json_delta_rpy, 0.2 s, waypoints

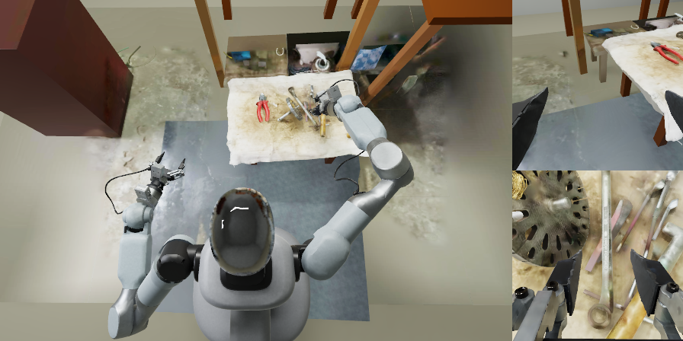R 714 -303 107, 49 27 -83, 48 -88 0, 41. L 418 327 216, 92 -27 -28, -28 -96 -2, 92. Camera -17 -34 1269, 33 1 -94, 1 -100 -1

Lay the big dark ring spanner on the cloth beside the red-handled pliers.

{"right": {"position": {"x": 3.2, "y": -5.4, "z": -0.8}, "rotation": {"roll": -0.2, "pitch": 0.0, "yaw": 0.3}, "grip": 0.43}}
